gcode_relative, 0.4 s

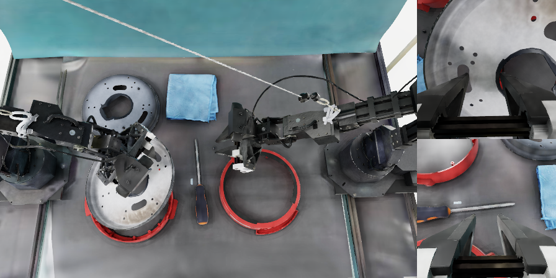R 19 -57 127, 4 75 -66, 100 -6 -1, 25. L -34 125 155, -2 -44 -90, -72 63 -29, 39. Camera -263 -14 958, 34 -2 -94, -2 -100 1

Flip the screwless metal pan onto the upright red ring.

T1 G91 G1 X23.6 Y2.1 Z-62.3 A-22.0 B1.3 C-2.5 S24.2
T2 G91 G1 X-15.7 Y17.3 Z-56.5 A18.7 B-1.2 C-0.3 S0.0
